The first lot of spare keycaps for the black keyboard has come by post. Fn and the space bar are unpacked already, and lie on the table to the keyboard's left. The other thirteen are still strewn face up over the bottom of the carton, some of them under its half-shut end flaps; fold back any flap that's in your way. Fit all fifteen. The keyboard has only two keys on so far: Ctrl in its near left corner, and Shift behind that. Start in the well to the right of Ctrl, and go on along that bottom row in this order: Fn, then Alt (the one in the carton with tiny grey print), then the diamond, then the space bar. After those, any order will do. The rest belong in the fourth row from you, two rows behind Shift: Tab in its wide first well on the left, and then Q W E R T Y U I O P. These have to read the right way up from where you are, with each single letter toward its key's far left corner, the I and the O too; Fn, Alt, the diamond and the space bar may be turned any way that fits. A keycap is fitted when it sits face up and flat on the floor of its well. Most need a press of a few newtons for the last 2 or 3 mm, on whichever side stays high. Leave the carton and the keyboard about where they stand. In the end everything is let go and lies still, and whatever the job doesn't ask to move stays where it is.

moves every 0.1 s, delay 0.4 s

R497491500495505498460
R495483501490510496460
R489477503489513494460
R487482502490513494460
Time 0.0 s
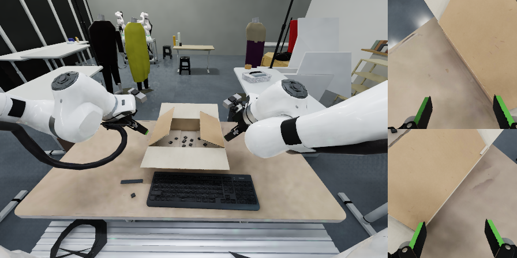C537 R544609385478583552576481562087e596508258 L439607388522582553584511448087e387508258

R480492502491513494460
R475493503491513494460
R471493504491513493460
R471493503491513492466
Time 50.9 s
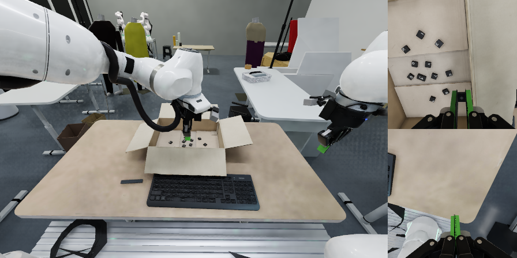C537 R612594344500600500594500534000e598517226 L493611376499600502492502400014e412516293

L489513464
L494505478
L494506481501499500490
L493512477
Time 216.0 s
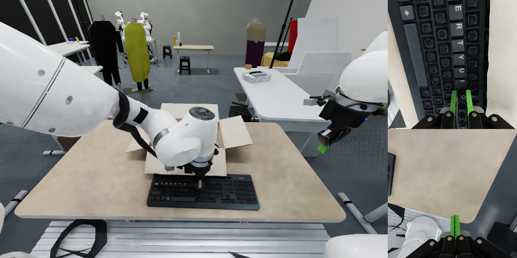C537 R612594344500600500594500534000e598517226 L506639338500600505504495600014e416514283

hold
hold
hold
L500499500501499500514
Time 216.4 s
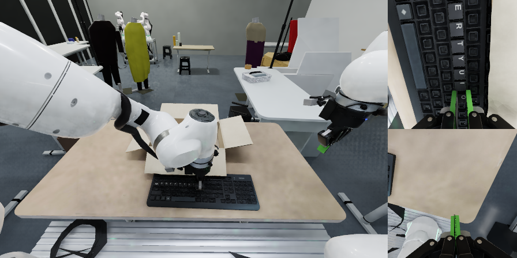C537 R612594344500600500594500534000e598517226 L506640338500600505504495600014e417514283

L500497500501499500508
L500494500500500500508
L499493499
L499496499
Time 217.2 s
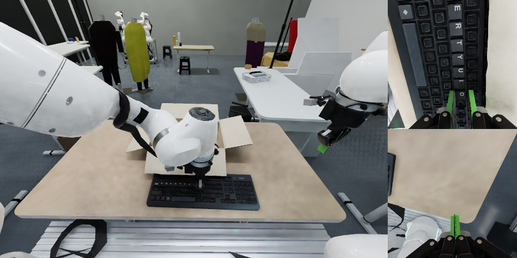C537 R612594344500600500594500534000e598517226 L506638339500600506503494600022e416514283

hold
L501500499500500500478
L501501499500500500478
L501503499500500500481
L500505500500500500492
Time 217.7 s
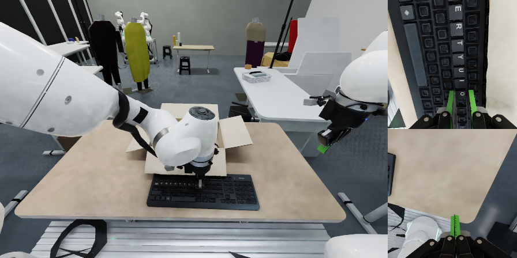C537 R612594344500600500594500534000e598517226 L506638338500600505503495600022e416514283

L501506501
L501506501
L500504501
L500503500
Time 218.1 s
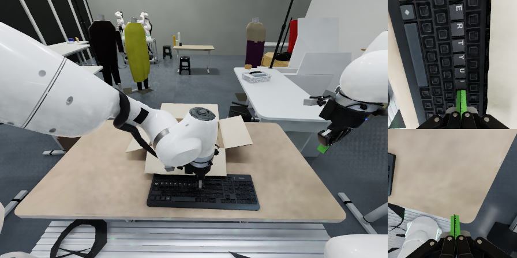C537 R612594344500600500594500534000e598517226 L506639338500600505503495600000e416514283

L500503500
L500503500
L500503500
L500503500
L500503500
L500503500
L500503500
L500504501
L500504501
L500504500
L500504500
L500504501
L500504501
L500504500
L500504500
L500504501
L497484505500504500525
L494464510500509500525
L489462516500513501522
L487476517499516501512
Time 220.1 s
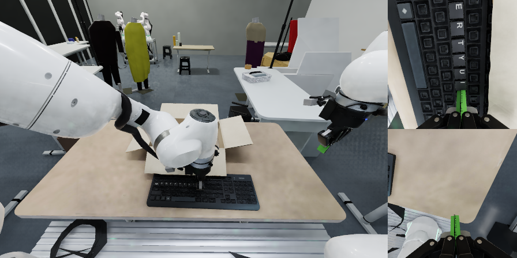C537 R612594344500600500594500534000e598517226 L506640338500600505503495600000e416514283

L488492519499518501500
L489488520499518500500
L488482519500517501500
L487483518499517501500
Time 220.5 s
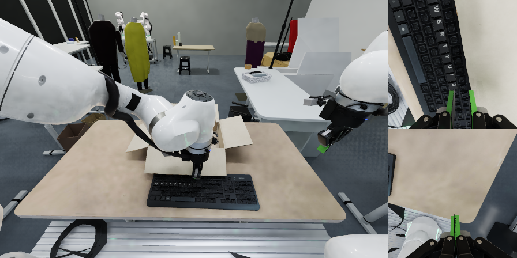C537 R612594344500600500594500534000e598517226 L504628343500600505519495598024e411512281

L487486519499518501500
L488485520499518500500
L488485519500517500500
L488484518500517501500
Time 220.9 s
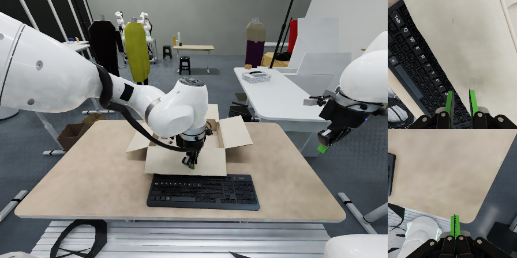C537 R612594344500600500594500534000e598517226 L499623352500600504545496589025e410512282

L487485518499518501500
L488485520499518501500
L488491521499517500500
L488495522500517500500
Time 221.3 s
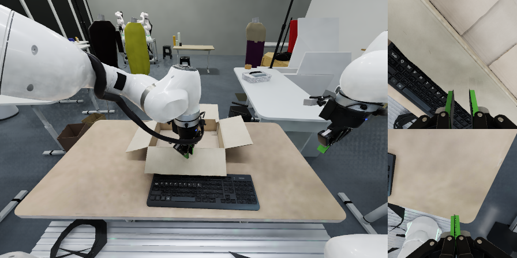C537 R612594344500600500594500534000e598517226 L494617360500600504567497574025e408512283

L486498522500518501500
L486499523499518501500
L486500524499517501500
L486500524499517500500
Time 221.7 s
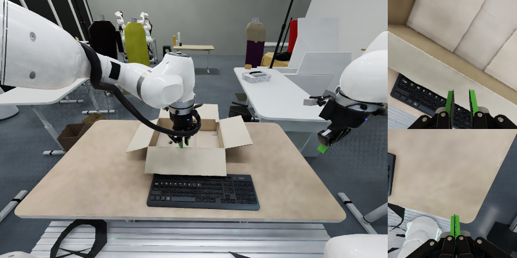C537 R612594344500600500594500534000e598517226 L489612369500600503585498553025e408512285

L486502522499518500500
L487503521499518500500
L489510521500517500500
L489514520500517500500
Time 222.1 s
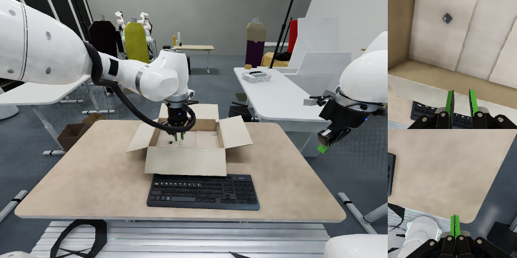C537 R612594344500600500594500534000e598517226 L483611379500600502596500529025e409513289

L490516519500517500500
L490516519500517500500
L490516519500518500500
L489517519499518500500
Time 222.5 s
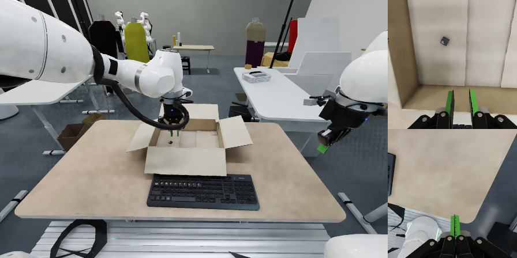C537 R612594344500600500594500534000e598517226 L478614387500600501600500502025e411515294

L489517520499517500500
L491516519500517499500
L496509511500510499500
L498510505500504500500
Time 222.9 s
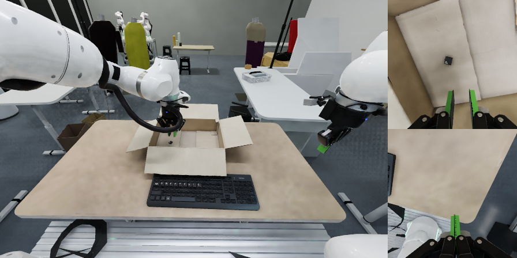C537 R612594344500600500594500534000e598517226 L473621395499600501597501475025e413518299

L499512503500503500500
L498516504501503500500
L498513504
L499508502500502500500
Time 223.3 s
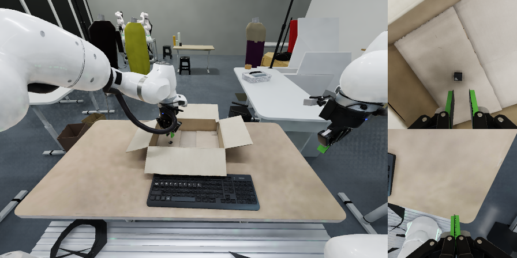C537 R612594344500600500594500534000e598517226 L470627401500600500590500457025e414521304

L500507501
L499508503500502500500
L499507502
L499506502
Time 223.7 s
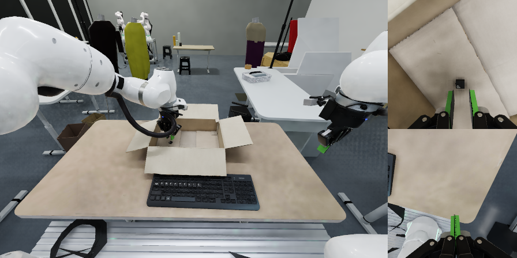C537 R612594344500600500594500534000e598517226 L469633402500600500588500453025e415523306

L499505501501501500500
L500503501
hold
hold
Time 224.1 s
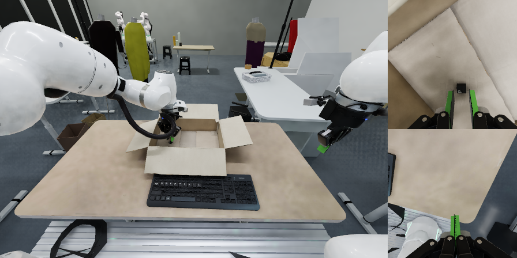C537 R612594344500600500594500534000e598517226 L469636403500600499587500451025e416524308

hold
L500503500
L500506500
L500508500
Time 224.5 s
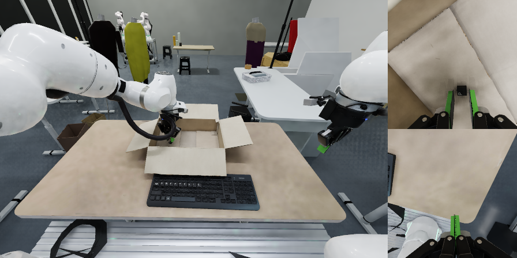C537 R612594344500600500594500534000e598517226 L469637403500600500587500451025e416524308

L500509500500501500500
L500508500
L500506500
L500502501
hold
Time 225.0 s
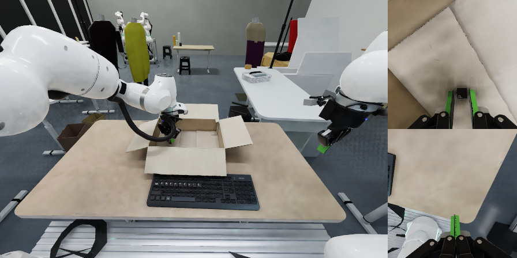C537 R612594344500600500594500534000e598517226 L469639403500600500587500450025e416525308

hold
hold
L500500500500500500475
L500501500500500500475
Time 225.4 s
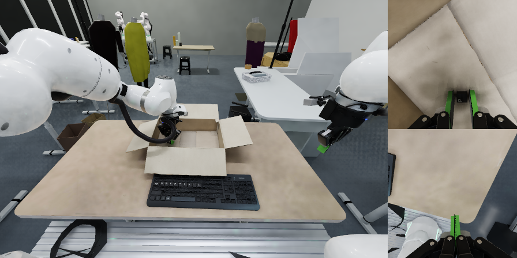C537 R612594344500600500594500534000e598517226 L469641403500600500587500450025e417525309

L500500500500500500478
L500500500500500500486
L500500500500500500486
L500500500500500500486
L502477497500502500490
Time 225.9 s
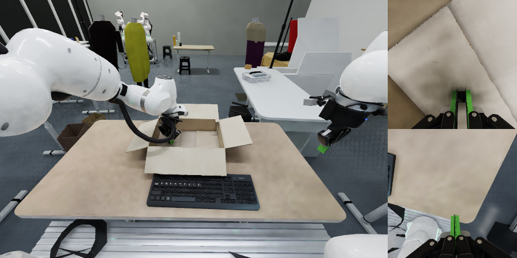C537 R612594344500600500594500534000e598517226 L469641403500600500587500450014e416525309

L504453494500503500490
L512444480500509500490
L518456470500515501490
L525471463500517501490
L523471463501518500490
L519477466501515500490
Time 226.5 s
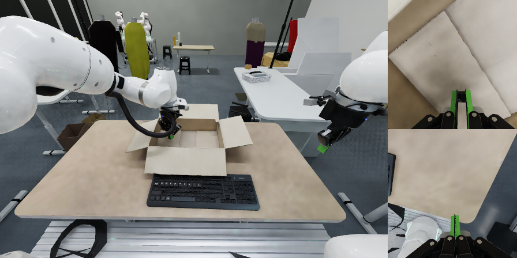C537 R612594344500600500594500534000e598517226 L471628401500600501584500446014e414522305

L516489469500512500490
L517497473500512501490
L518498473501512500490
L518498470501512500490
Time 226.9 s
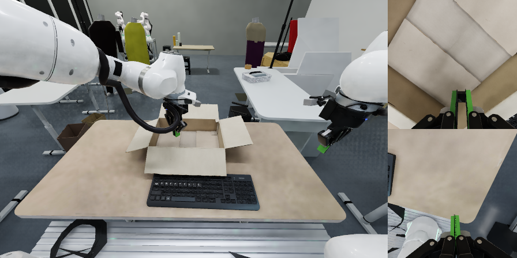C537 R612594344500600500594500534000e598517226 L481614387500600502567501426014e411516295

L518503470501512500490
L510503484500507500490
L510506484500506500490
L512510479500510501490
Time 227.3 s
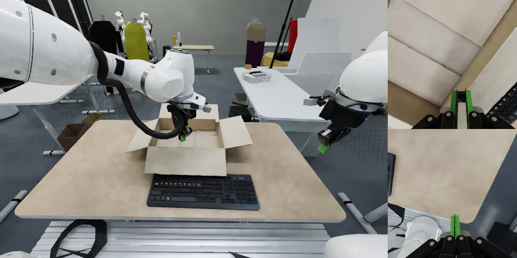C537 R612594344500600500594500534000e598517226 L488611374500600502552502415014e410514289

L520515470501512501490
L512509483501507500490
L508509487501506500490
L510513482500510500490
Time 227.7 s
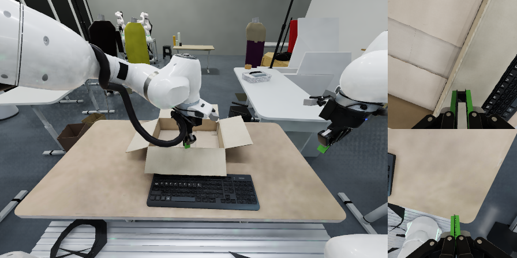C537 R612594344500600500594500534000e598517226 L494613366500600503540502408014e410513286

L519519471501512500490
L512513483501507500490
L509511488501507500490
L512514482500510500490
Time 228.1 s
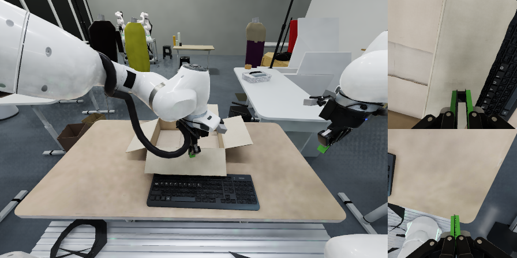C537 R612594344500600500594500534000e598517226 L499618357500600504527504404014e411513285

L517519474500510500490
L512513483501507501490
L505511494501504500490
L504513495500503500490
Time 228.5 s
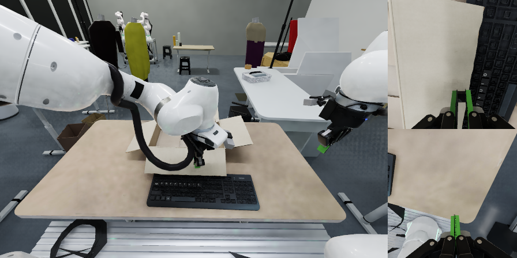C537 R612594344500600500594500534000e598517226 L505624348500600505513505401014e413513284

L504517493500503500490
L504513495
L503508497500501500490
L502507497500502500490
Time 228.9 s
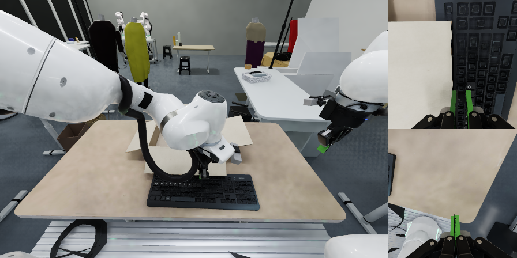C537 R612594344500600500594500534000e598517226 L509630342500600505503505400014e416514285

L502508497
L502507497
L502507498500501500490
L502507498
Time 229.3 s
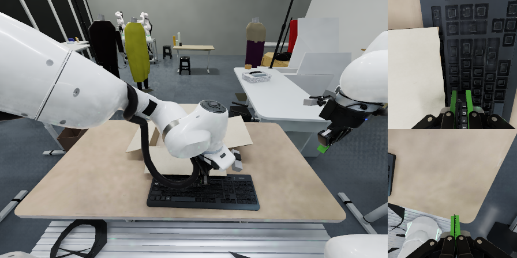C537 R612594344500600500594500534000e598517226 L510635339500600505500505400014e418515286

L501504498
hold
hold
hold
